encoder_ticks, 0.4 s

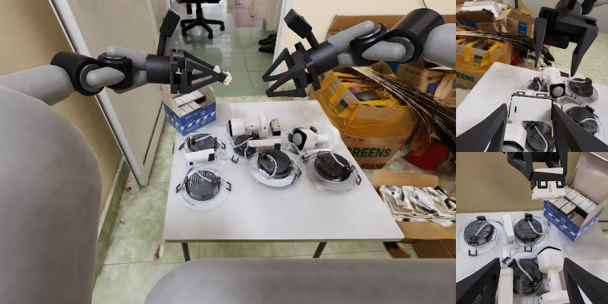R joints -63 56 -55 -101 52 11 -59, 512 -32 186, -1 87 -50, 100 2 0, 60. L joints -42 68 -39 -110 70 7 -52, 528 93 203, 20 -96 -18, -96 -23 15, 41. Torso joints 240. Base. Camera 63 58 439, 69 0 -72, 0 -100 0
1328,2680,1422,894,2640,2172,1382,60,1566,2824,1607,795,2843,2125,1459,41,240,0,0,2048

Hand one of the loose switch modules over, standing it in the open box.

1271,2624,1421,925,2505,2308,1339,61,1469,2794,1591,820,2791,2317,1527,0,240,0,0,2048
